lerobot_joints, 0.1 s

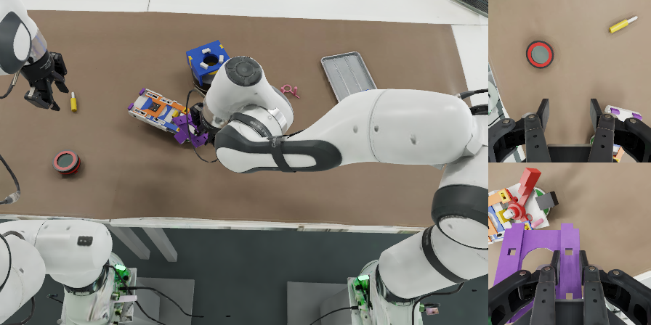R joints 17 0 40 -127 4 146 98, 319 111 163, 13 29 -95, -66 -69 -30, 25. L joints -2 -34 6 -140 4 107 -74, 368 471 247, 0 0 -100, 99 -17 0, 52. Camera -181 9 1031, 44 0 -90, 3 -100 2
{"right_j1.pos": 16.8, "right_j2.pos": 0.0, "right_j3.pos": 39.8, "right_j4.pos": -127.1, "right_j5.pos": 4.1, "right_j6.pos": 145.7, "right_j7.pos": 97.6, "right_grip.pos": 29, "left_j1.pos": -1.7, "left_j2.pos": -34.1, "left_j3.pos": 6.5, "left_j4.pos": -140.4, "left_j5.pos": 3.9, "left_j6.pos": 106.8, "left_j7.pos": -74.1, "left_grip.pos": 59}

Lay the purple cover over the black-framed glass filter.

{"right_j1.pos": 15.2, "right_j2.pos": -2.4, "right_j3.pos": 37.0, "right_j4.pos": -127.6, "right_j5.pos": 21.6, "right_j6.pos": 145.7, "right_j7.pos": 85.5, "right_grip.pos": 0, "left_j1.pos": -4.5, "left_j2.pos": -31.4, "left_j3.pos": 5.5, "left_j4.pos": -139.7, "left_j5.pos": -2.3, "left_j6.pos": 108.2, "left_j7.pos": -79.1, "left_grip.pos": 59}
